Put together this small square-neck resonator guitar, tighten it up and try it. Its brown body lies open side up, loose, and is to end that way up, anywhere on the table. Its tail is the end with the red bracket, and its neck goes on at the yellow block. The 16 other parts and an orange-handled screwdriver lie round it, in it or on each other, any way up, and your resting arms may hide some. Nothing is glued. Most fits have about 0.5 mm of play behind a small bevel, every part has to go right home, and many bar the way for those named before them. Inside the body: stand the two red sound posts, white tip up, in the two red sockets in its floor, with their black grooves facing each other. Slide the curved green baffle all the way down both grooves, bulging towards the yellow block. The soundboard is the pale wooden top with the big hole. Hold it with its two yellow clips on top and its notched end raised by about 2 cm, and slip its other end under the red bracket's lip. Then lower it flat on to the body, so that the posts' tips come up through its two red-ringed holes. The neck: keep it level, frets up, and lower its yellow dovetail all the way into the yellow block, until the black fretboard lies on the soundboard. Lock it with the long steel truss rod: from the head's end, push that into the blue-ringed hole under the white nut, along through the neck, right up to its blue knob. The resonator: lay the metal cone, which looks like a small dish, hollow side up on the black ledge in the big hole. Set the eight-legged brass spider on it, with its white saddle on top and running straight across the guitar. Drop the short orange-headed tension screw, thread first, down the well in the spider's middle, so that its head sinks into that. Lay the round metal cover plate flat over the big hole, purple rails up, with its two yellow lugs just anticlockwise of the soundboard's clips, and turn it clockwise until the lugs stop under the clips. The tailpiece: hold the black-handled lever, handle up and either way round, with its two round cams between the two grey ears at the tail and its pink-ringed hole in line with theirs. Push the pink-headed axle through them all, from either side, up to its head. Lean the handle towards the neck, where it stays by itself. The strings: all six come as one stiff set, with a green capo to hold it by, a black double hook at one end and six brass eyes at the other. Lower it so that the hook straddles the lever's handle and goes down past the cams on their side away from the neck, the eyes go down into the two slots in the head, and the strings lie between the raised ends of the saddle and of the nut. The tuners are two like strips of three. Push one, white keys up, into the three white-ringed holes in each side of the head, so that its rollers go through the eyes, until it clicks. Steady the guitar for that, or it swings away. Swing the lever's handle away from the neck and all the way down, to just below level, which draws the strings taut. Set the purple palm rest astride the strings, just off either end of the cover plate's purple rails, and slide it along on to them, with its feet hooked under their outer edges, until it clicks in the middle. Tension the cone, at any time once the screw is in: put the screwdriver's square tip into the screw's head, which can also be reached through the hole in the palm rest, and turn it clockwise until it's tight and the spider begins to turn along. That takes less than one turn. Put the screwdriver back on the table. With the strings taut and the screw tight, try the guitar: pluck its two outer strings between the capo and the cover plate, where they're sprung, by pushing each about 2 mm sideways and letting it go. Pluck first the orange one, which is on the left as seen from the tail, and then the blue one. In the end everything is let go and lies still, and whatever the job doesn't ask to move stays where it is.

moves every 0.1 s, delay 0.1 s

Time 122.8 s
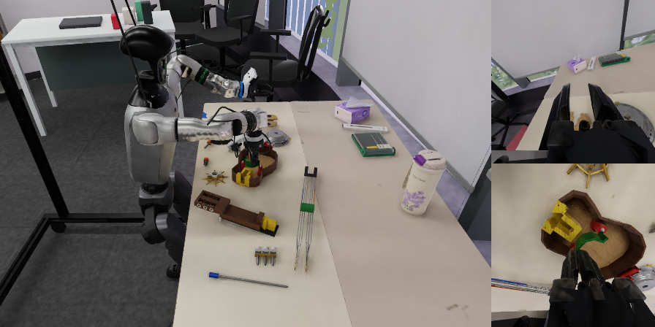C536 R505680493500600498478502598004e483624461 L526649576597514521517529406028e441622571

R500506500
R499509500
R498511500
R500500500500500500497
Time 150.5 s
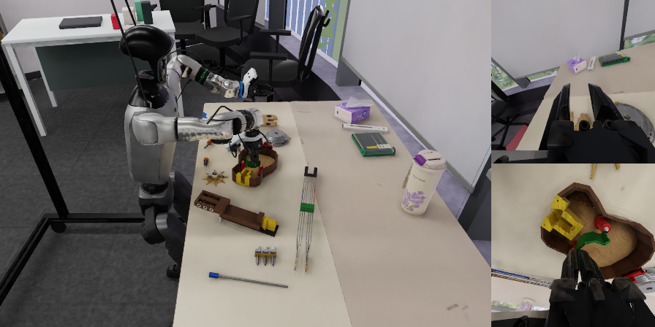C536 R506681493510599493479509597004e483623460 L526649576597514521517529406028e441622571

R502499499
R501500498
R501502498
R501502498
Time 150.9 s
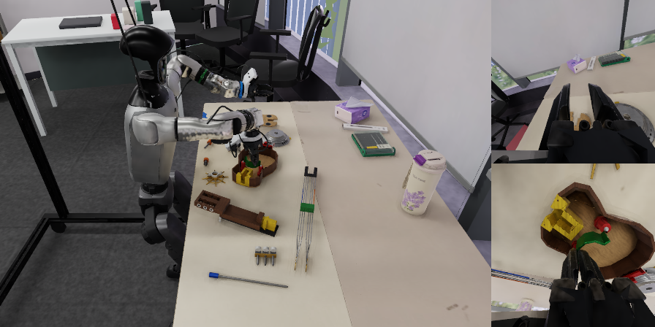C536 R506681493509599493479509597004e483623460 L526649576597514521517529406028e441622571

R501502497
R500502497
R500500500
hold
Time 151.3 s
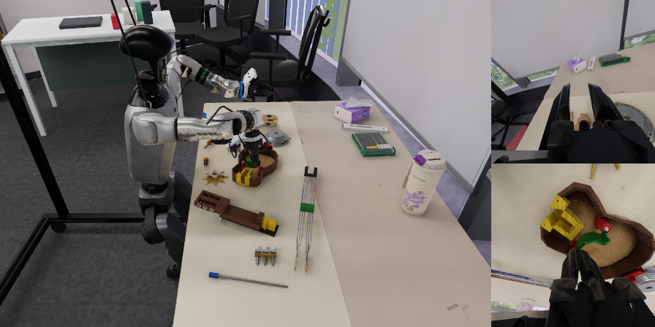C536 R506681493510599494479508597004e483623460 L526649576597514521517529406028e441622571

hold
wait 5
R500502500
R500504500
R500505499
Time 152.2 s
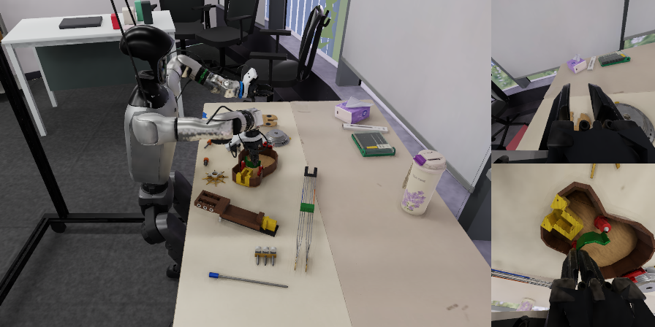C536 R507681493510599493479509597004e483623460 L526649576597514521517529406028e441622571

R499507499501500501497
R499508499
R498510499
R496511498
